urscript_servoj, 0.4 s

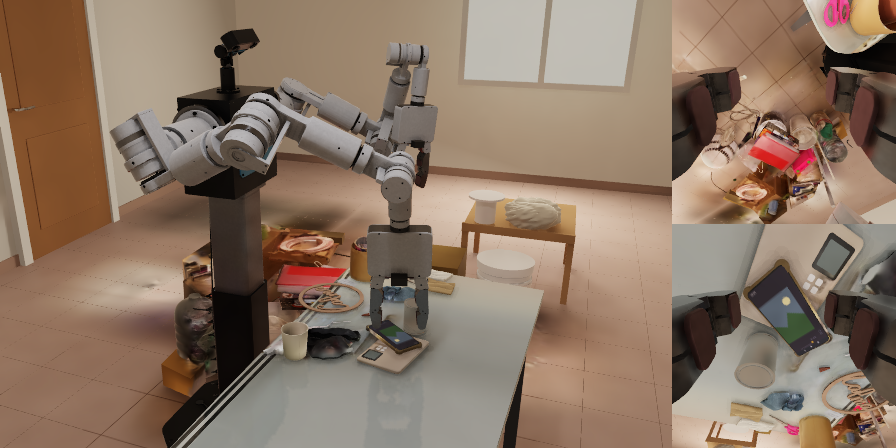R joints -151 -75 -64 62 -21 63 86, 593 -240 88, -2 18 -98, -98 -21 -2, 101. L joints -150 -73 112 -106 -71 149 -22, 438 444 249, -8 -2 -100, -67 -74 7, 102. Camera 939 -1681 895, -32 88 -34, 94 34 0
servoj([-2.6361, -1.3166, -1.1247, 1.0812, -0.3696, 1.1022, 1.5058]) # right
rq_move(0) # right
servoj([-2.6153, -1.2684, 1.9556, -1.8533, -1.2355, 2.6091, -0.3817]) # left
rq_move(0) # left

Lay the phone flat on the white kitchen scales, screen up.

servoj([-2.6493, -1.4010, -1.1634, 1.0197, -0.3407, 1.1350, 1.3260]) # right
